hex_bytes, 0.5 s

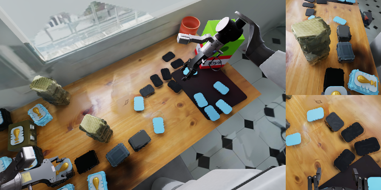R 209 640 425, -49 84 -21, 8 29 95, 69. L -285 642 9, 60 74 31, 58 -13 -81, 49. Camera 772, 1 90 43, 100 -1 0

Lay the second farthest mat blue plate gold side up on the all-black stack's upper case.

6BFA617E669457675800059478086187857895D99A
